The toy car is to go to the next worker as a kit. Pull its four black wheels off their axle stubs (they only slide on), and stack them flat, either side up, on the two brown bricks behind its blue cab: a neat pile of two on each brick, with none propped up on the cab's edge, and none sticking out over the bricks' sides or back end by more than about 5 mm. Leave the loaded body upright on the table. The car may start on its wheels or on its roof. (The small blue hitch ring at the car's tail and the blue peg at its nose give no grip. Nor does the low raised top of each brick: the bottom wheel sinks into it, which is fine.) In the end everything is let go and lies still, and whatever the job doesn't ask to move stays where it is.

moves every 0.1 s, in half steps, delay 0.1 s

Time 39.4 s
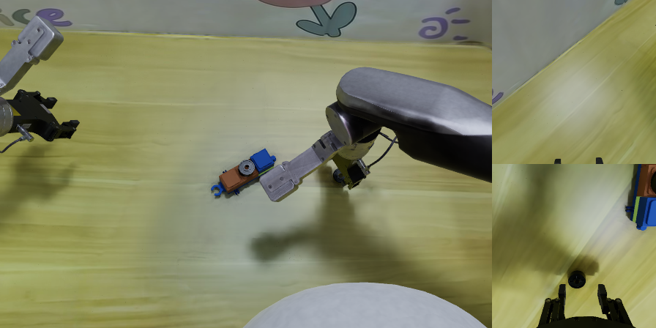C573 R536763324500600501450500587042e597661287 L426742342535587535570500429046e388653249

R508508497
hold
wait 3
R500514502
R502526502500502502500
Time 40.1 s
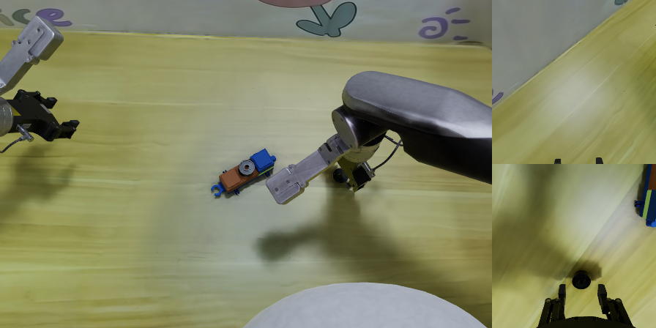C573 R538765324500600500450500587042e598662287 L426742342535587535570500429046e388653249

R500534498
R500532496
R498524496
R498518496
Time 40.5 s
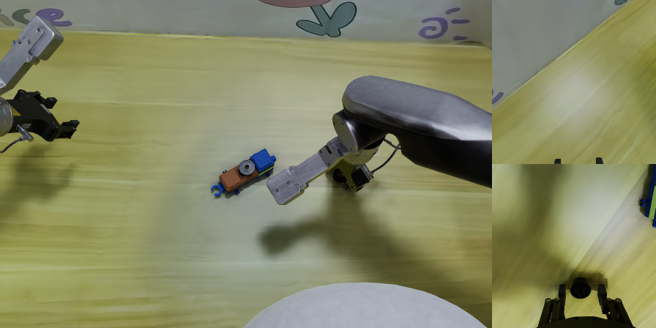C573 R538770324499600500451499587042e597665287 L426742342535587535570500429046e388653249

R500510498500500498476
R500504498500500498476
R498502500500500500484
R500500500500500500494
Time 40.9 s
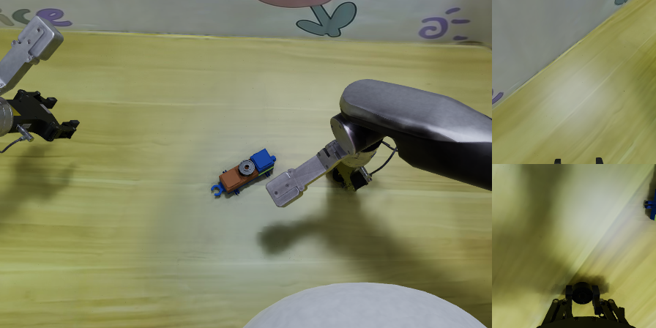C573 R538772324500600500451500587025e596666287 L426742342535587535570500429046e388653249

R500500498500500500494
R498500498500500500494
R498470498500500500504
R498440498
R455428515
R412434524
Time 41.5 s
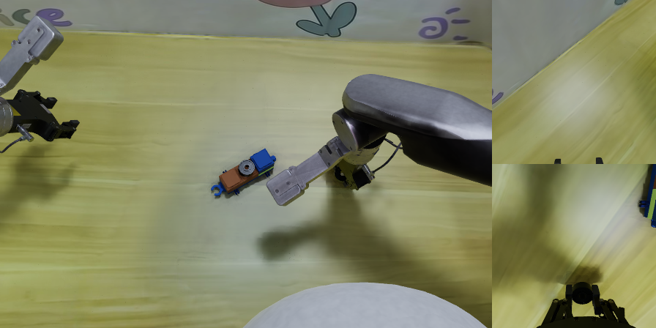C573 R537765324500600500451500587025e595663287 L426742342535587535570500429046e388653249

R372460525
R360486528500496500500
R384500518
R411502510
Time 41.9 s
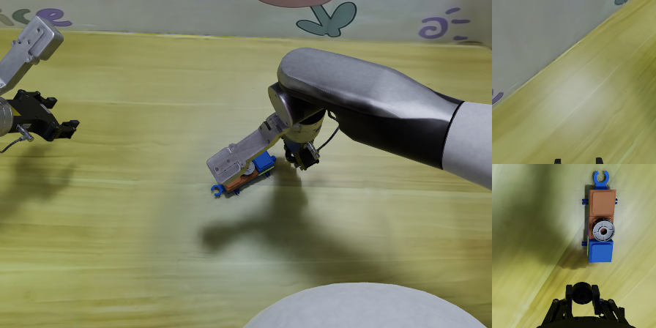C573 R514758329500600500450500587025e579662292 L426742342535587535570500429046e388653249

R456502503
R482500497
hold
hold
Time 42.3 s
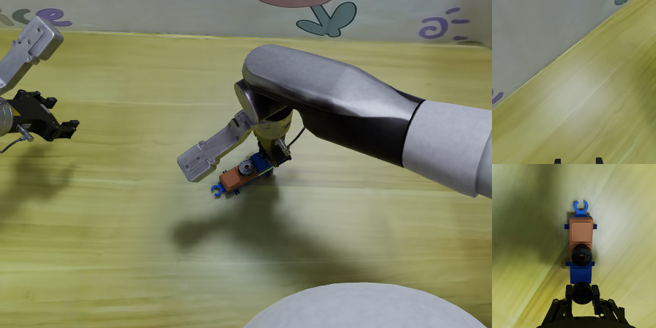C573 R506758330500600500450500587025e570664293 L426742342535587535570500429046e388653249

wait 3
R479500488
R462502477
R442502464
R433502461
R438502466
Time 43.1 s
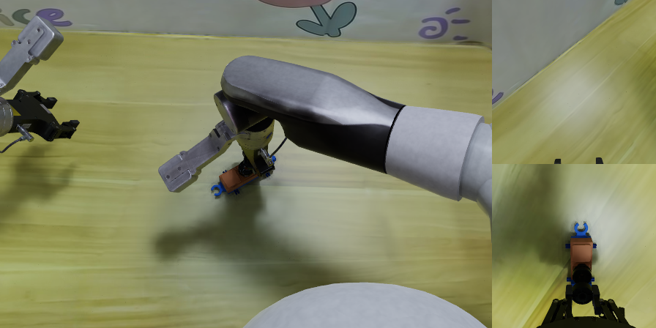C573 R498758325500600500450500587025e564665293 L426742342535587535570500429046e388653249

R450502470
R475512484
R490520495
R502528500
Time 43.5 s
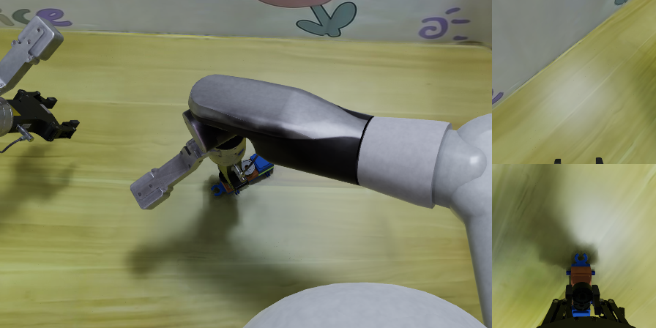C573 R490760321500600500450500587025e558666292 L426742342535587535570500429046e388653249

R502532500
R506524500
R510514505
R508506505
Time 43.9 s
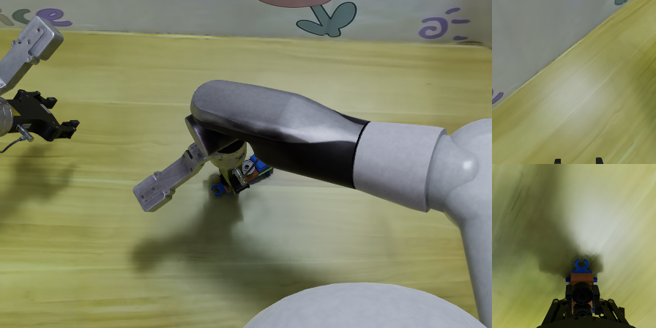C573 R490764321500600499450500586025e558669291 L426742342535587535570500429046e388653249

R506504504
R502502502
hold
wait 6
R500500500500500500518
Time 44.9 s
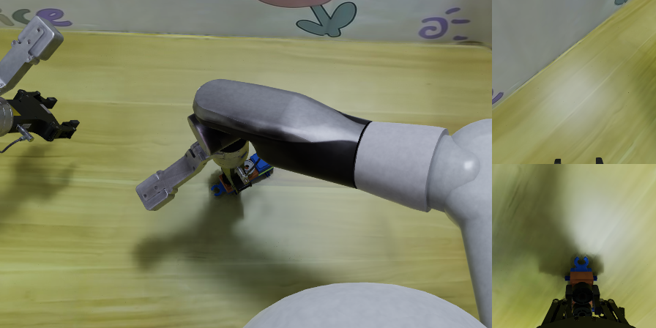C573 R491765321500600500450500587025e558669291 L426742342535587535570500429046e388653249

R500500500500500500518
R502478500500500500513
R502456500
R527436520
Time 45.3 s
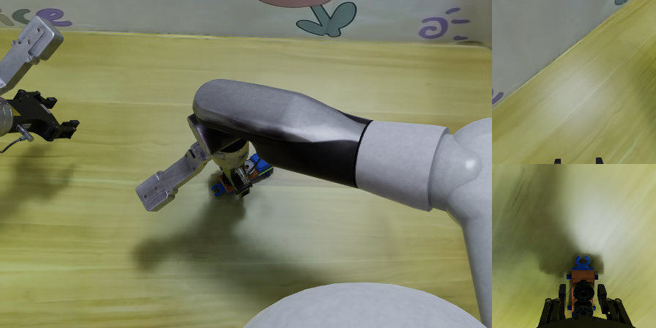C573 R491763321500600499450501586042e559668292 L426742342535587535570500429046e388653249

R554432536
R557446538
R544460529
R521478514
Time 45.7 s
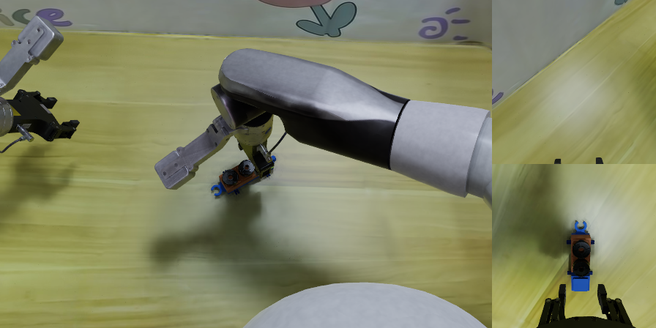C573 R500752327500600500450500586042e566661293 L426742342535587535570500429046e388653249

R506490504
R498496498
hold
hold
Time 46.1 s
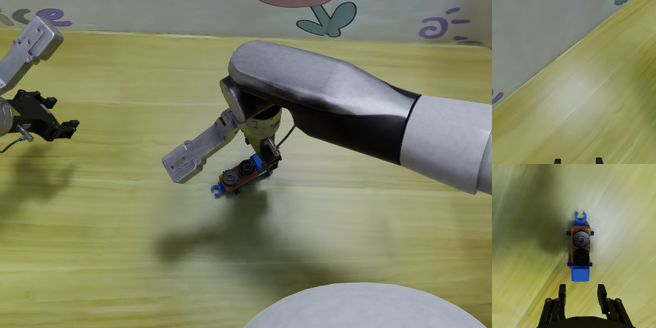C573 R502750328500600500450500587042e568659293 L426742342535587535570500429046e388653249

hold
hold
hold
hold
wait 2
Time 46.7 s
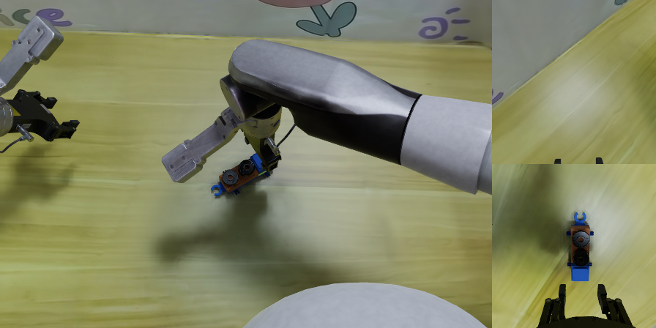C573 R502750328500600500450500587042e568659293 L426742342535587535570500429046e388653249

hold
hold
hold
hold
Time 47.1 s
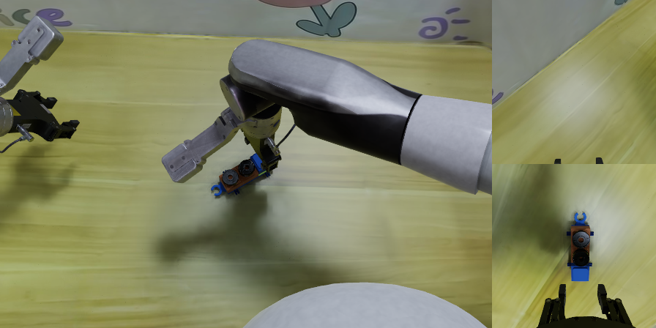C573 R502750328500600500450500587042e568659293 L426742342535587535570500429046e388653249

hold
hold
hold
hold
